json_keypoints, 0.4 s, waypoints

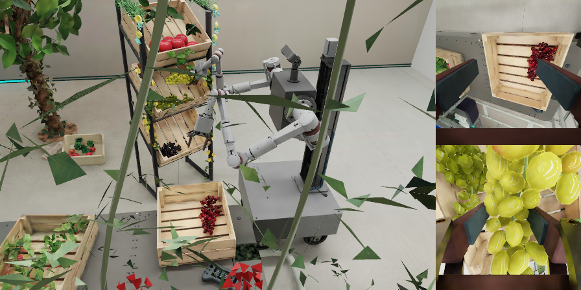R 565 -467 526, 52 -55 -65, 16 -69 71, 51. L 551 176 409, 33 12 -94, -94 -2 -33, 76. Camera 582 1624 1419, -8 -82 -56, -99 10 0
{"right": {"points": [502.4, -400.5, 604.3, 559.5, -442.5, 501.2, 570.8, -491.0, 551.5]}, "left": {"points": [511.6, 161.1, 521.1, 505.3, 175.3, 392.7, 596.3, 176.9, 424.7]}}

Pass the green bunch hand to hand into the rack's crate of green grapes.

{"right": {"points": [514.2, -471.9, 594.4, 573.4, -528.0, 505.0, 578.1, -549.3, 526.8]}, "left": {"points": [510.5, 158.1, 518.8, 503.2, 172.7, 390.2, 595.9, 173.2, 422.4]}}
